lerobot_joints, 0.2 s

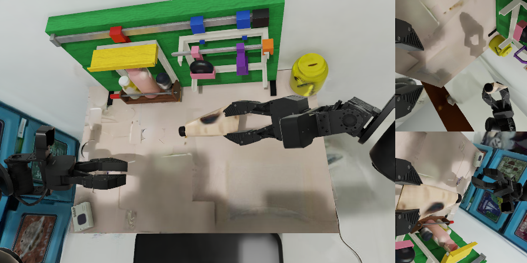R joints -18 -74 48 -102 -21 -31 42, 363 -145 247, 11 87 -48, 89 13 44, 36. L joints 22 60 -4 -118 64 38 -43, 264 127 189, 6 -91 -41, -63 -35 69, 58. Camera 150 -205 829, 32 21 -93, 3 -98 -21
{"right_j1.pos": -18.2, "right_j2.pos": -74.4, "right_j3.pos": 47.9, "right_j4.pos": -102.4, "right_j5.pos": -21.0, "right_j6.pos": -30.9, "right_j7.pos": 41.9, "right_grip.pos": 34, "left_j1.pos": 22.2, "left_j2.pos": 60.5, "left_j3.pos": -4.3, "left_j4.pos": -118.3, "left_j5.pos": 63.6, "left_j6.pos": 37.8, "left_j7.pos": -43.2, "left_grip.pos": 54}

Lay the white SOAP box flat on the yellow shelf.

{"right_j1.pos": -16.2, "right_j2.pos": -81.1, "right_j3.pos": 47.5, "right_j4.pos": -99.2, "right_j5.pos": -32.1, "right_j6.pos": -33.1, "right_j7.pos": 43.7, "right_grip.pos": 0, "left_j1.pos": 27.1, "left_j2.pos": 70.4, "left_j3.pos": 1.8, "left_j4.pos": -124.3, "left_j5.pos": 60.1, "left_j6.pos": 44.1, "left_j7.pos": -39.7, "left_grip.pos": 70}
